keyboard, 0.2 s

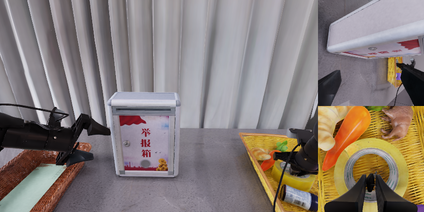R 443 408 438, 14 90 40, 94 1 -34, 13. L -169 280 404, 71 49 51, 56 -83 1, 92. Camera 461, 0 38 92, 100 0 0

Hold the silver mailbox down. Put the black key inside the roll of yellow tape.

R> d1 f5 w3 x5
